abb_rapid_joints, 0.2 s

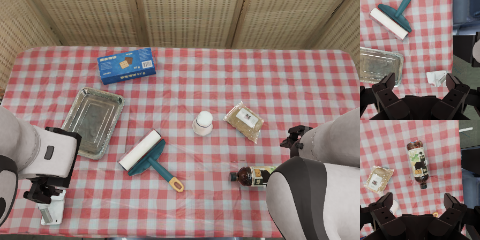R joints 0 -31 -2 -152 2 124 49, 381 -255 279, 5 4 -100, -99 12 -5, 85. L joints 0 -41 -1 -155 0 113 46, 324 245 301, -1 1 -100, -100 3 1, 85. Camera 253 -19 860, 35 2 -94, 8 -100 1
T_ROB_R: MoveAbsJ [0.0,-30.9,-2.3,-151.7,1.9,123.5,49.2], vmax, fine, tool0;
T_ROB_R: g_MoveTo 84.9;
T_ROB_L: MoveAbsJ [-0.3,-41.2,-0.7,-154.5,-0.1,112.6,46.0], vmax, fine, tool0;
T_ROB_L: g_MoveTo 84.9;

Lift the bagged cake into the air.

T_ROB_R: MoveAbsJ [0.1,-21.5,-3.5,-147.9,5.3,128.4,50.7], vmax, fine, tool0;
